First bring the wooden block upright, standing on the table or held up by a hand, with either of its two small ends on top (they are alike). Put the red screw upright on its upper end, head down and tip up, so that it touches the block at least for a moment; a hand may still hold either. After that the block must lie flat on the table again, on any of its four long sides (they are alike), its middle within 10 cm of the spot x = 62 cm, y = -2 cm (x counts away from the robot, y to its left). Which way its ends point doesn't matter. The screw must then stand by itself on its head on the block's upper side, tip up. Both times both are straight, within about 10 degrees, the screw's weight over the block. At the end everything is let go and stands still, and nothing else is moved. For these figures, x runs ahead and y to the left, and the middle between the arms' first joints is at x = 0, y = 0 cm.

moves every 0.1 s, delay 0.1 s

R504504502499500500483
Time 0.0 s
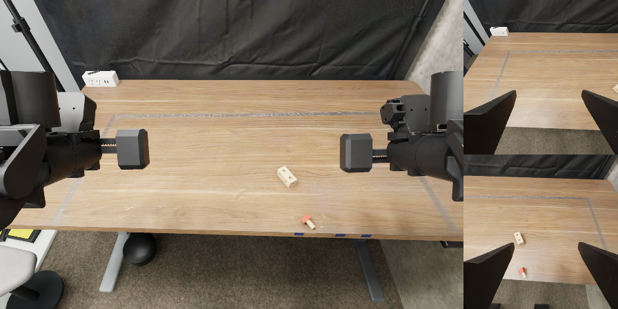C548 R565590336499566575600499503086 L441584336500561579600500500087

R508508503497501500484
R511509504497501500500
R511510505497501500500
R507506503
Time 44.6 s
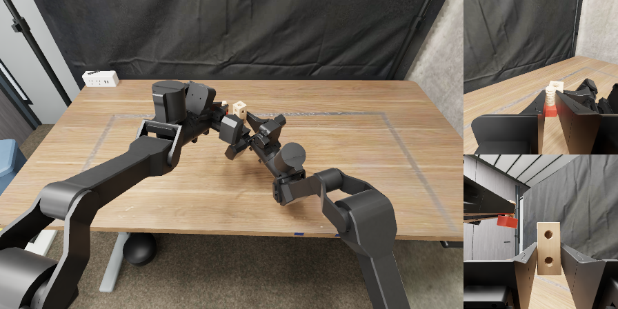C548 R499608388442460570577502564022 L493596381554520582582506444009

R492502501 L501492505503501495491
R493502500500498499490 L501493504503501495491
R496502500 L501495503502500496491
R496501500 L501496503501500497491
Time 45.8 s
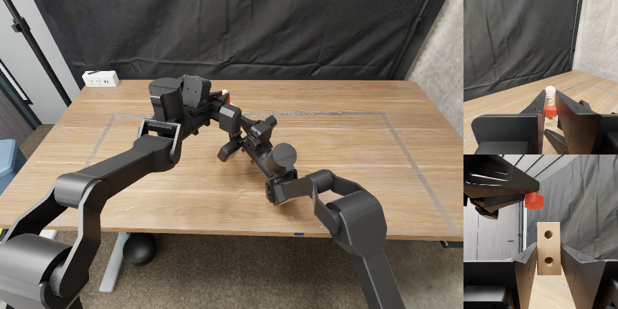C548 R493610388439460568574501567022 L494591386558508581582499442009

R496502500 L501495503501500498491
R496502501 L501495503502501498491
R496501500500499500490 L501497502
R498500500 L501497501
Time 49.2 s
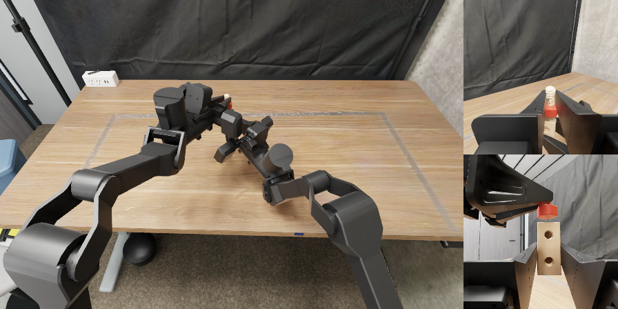C548 R491610388438460568574501568022 L495597388558505581581498442009

L500505500
L500505500
L500504501
L500503501
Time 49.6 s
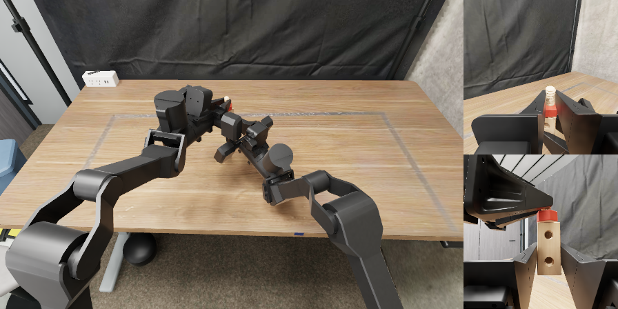C548 R491610388438460568574501568022 L495598388558505581581498442009

L500505500
L500504500
L500505500
L500507501
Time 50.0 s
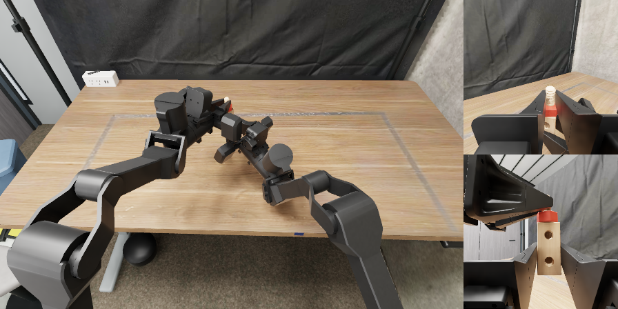C548 R491611388438460568573501568022 L495598388558504581581499442009

L500506501
L500500500
L500500500
hold
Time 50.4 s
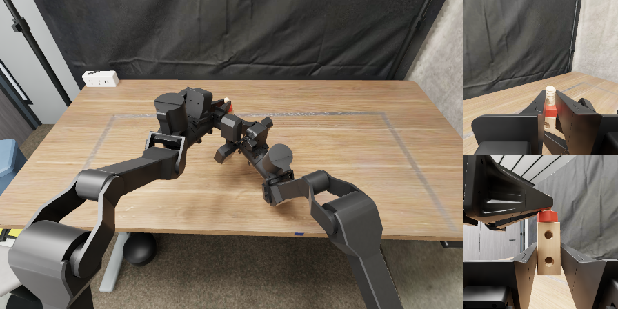C548 R491611388438461568573501568022 L495599388558504581581499442009

hold
hold
R502504500497500499490 L499498500
R506512500495501497490 L499496500501500500491
R506511500495501497490 L499496499
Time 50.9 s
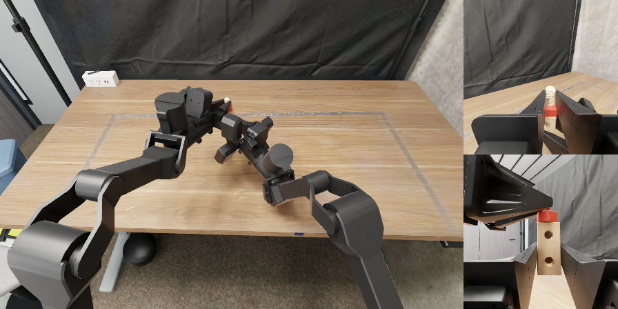C548 R492612388438463569574502567022 L495599388558505581581498442009

R505513500491501494490 L496493498501499500491
R505514500487502491490 L493492496
R504512500490501492490 L494494497
R505511500490501493490 L493494497500499500491
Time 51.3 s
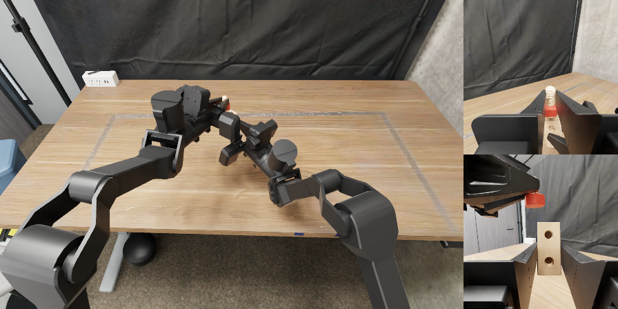C548 R495616388437478574576504565022 L492596387557504582582499443009

R506513500488502491490 L492494496
R505512500489501493490 L494495496
R505514499490501493490 L497498498
R506515499488502492490
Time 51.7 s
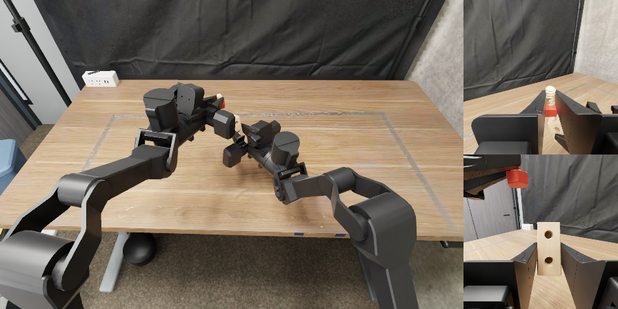C548 R497620387437495577577506564022 L490595386557504582582499443009

R506513499489502492490
R507515500489501492490
R507515500489501492490
R506514499489501492490
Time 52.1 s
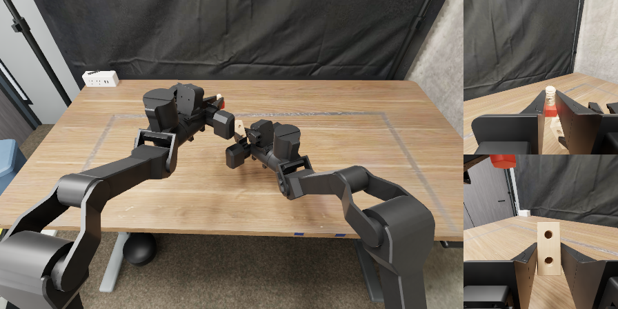C548 R500626387439514578579506561022 L490595386557504582582499443009

R505513499489502492490
R507514500488502492490
R507513499490501493490
R506514499489501492490
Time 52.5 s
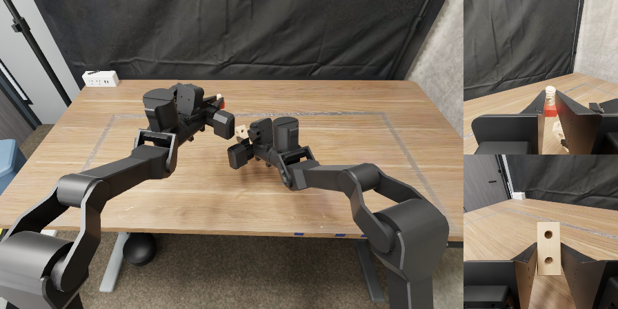C548 R503630387443532576581507558022 L490595386557504582582499443009

R508514500489502492490
R507513499489502492490
R507514499489502492490
R507516499488501491490
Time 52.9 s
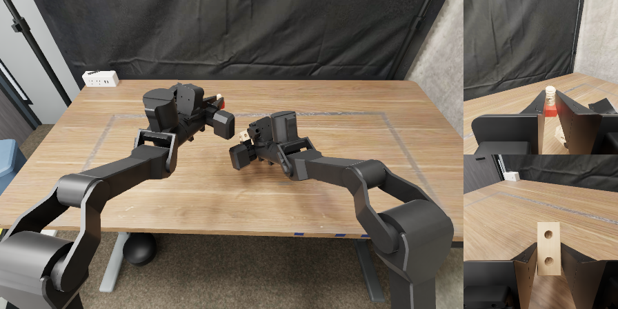C548 R505635386449549571583506556022 L490595386557504582582499443009

R505513498489501493490
R506515498489502492490
R507515499488502491490
R506514499489501493490
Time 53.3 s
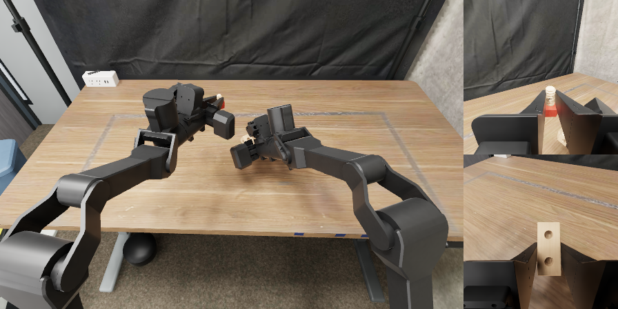C548 R508640386457565563585505552022 L490595386557504582582499443009

R505514498489501493490
R505514498489501492490
R506514498489502492490
R504514498489501493490
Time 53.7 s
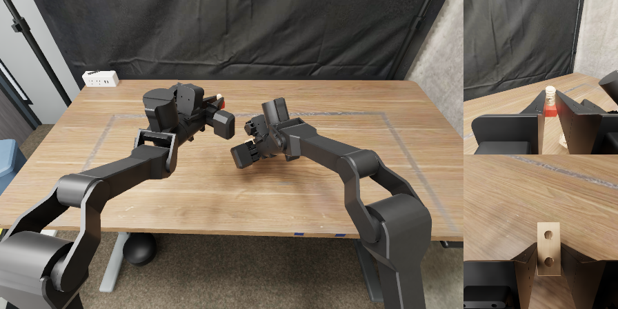C548 R511644386465577554586504550022 L490595386557504582582499443009

R503511498490501493490
R503511498491501494490
R503511498492501495490
R503509499494501495490
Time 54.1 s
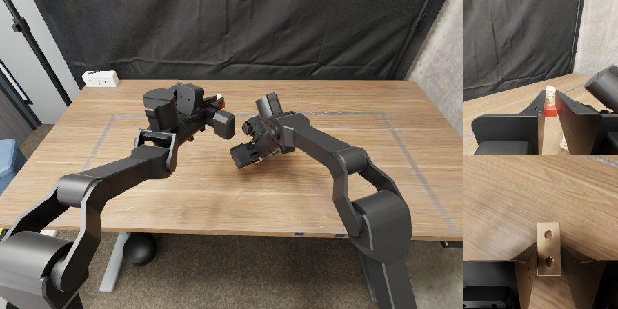C548 R512648385472585544587503549022 L490595386557504582582499443009

R502507499495500496490
R502508499495500497490
R502507499495500497490
R502508498495501497490
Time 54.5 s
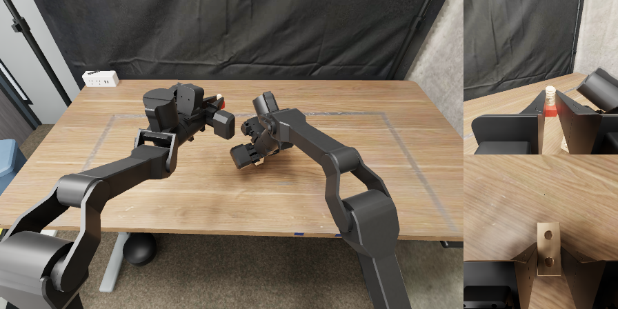C548 R513650385477589539588502548022 L490595386557504582582499443009

R501507498496501497490
R501507499496500498490
R501506499
R500506499
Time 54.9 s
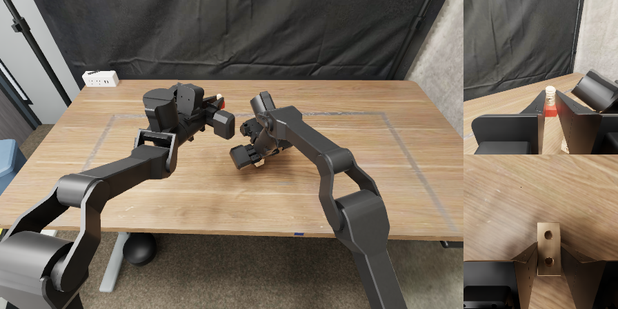C548 R513652385480591535588501548022 L490595386557504582582499443009

R500507499
R500507499
R500507499
R500507499
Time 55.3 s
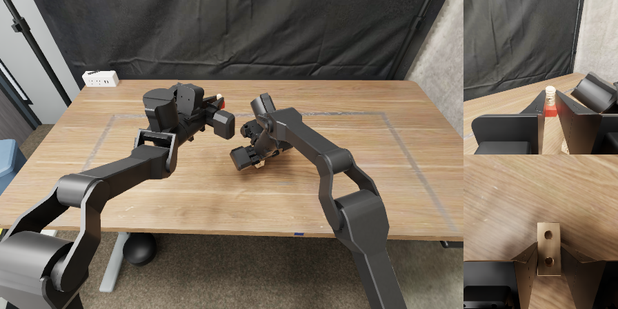C548 R513653385480591535588501548022 L490595386557504582582499443009

R500507498
R500505498500500500537
R501505498499500499537
R500506498498500499532
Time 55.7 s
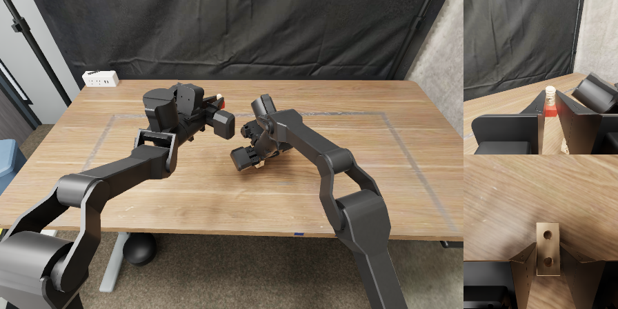C548 R513654385479591536588501548047 L490595386557504582582499443009

R500504499499500500511
R501504499
R500503499
R500503498
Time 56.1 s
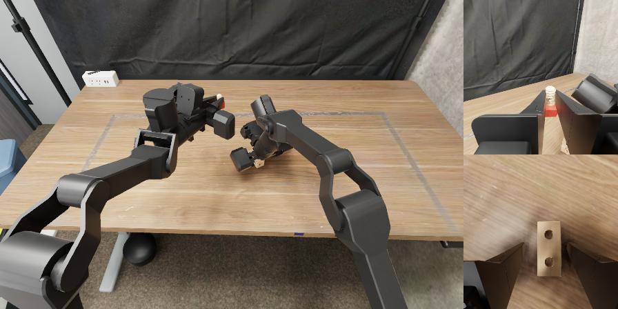C548 R513654385479591536588501548058 L490595386557504582582499443009

R500503499
R500503499
R500502499
R500502499
R500502499
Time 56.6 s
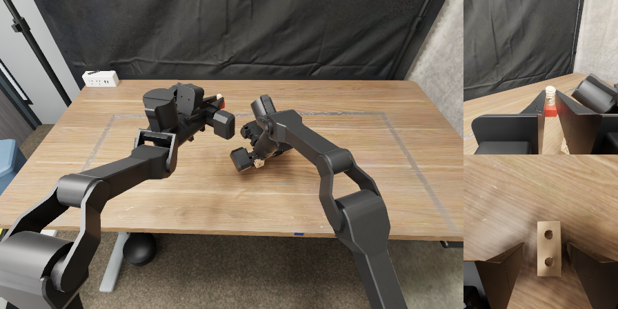C548 R513654385479591536588501548058 L490595386557504582582499443009

hold
R500502499
R500503499
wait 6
R500502499
R505491496
R510479493
R522468489500503500500
R529460486501505500500
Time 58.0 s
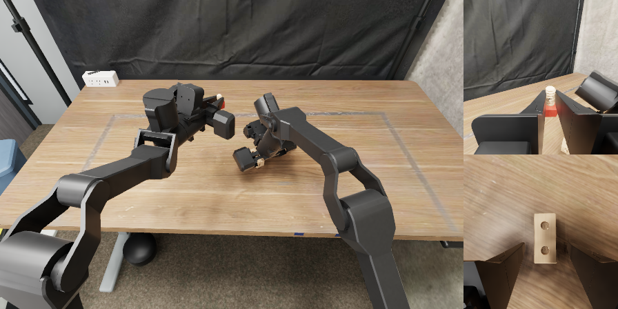C548 R518648382480592535588502547058 L490595386557504582582499443009

R536461484501508500500
R539464484501509500500
R540467483501509500500
R541468484501508500500
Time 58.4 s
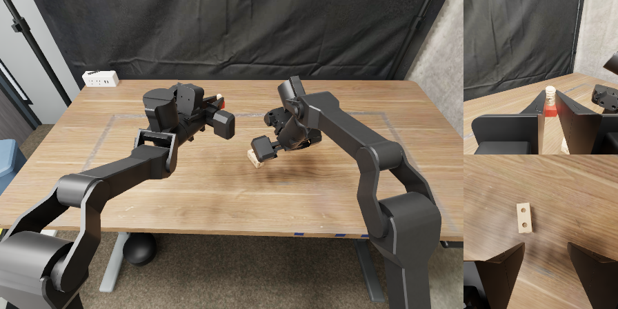C548 R533634376484592537593501536058 L490595386557504582582499443009

R541470483500508500500
R543470483500508500500
R527480488500505500500
R513490494
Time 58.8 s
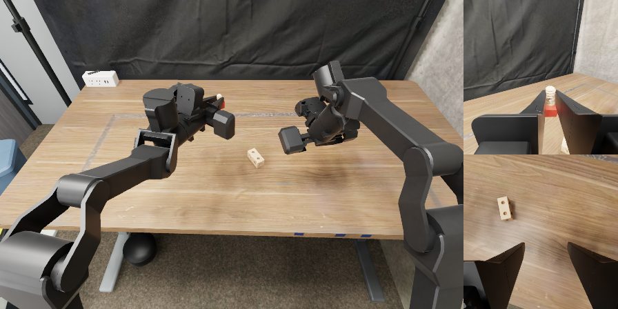C548 R549623370489592538597501526058 L490595386557504582582499443009

R505494497501501500500
R505494498
R505494498
R505494499
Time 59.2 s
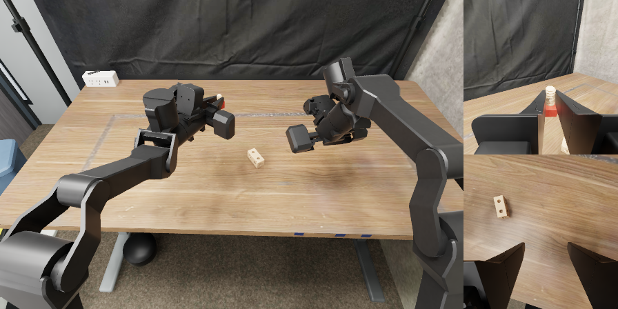C548 R550622369489592538597501525058 L490595386557504582582499443009

R504495499501501500500
R503495499
R503494499
R503494499501501500500
